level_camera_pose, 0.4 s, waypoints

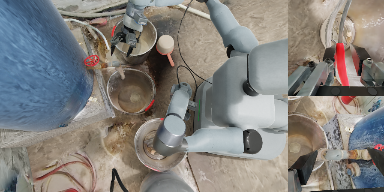R -123 838 415, -38 74 -55, -84 -53 -14, 84. L 188 1162 106, -3 89 -45, -41 -42 -81, 23. Camera 1516, 0 97 24, 100 0 0
R469709354462574445416447486084 L547790277497589455459458419023

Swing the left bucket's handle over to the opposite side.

R469710354462574445416447486083 L548794278498590457459460418023
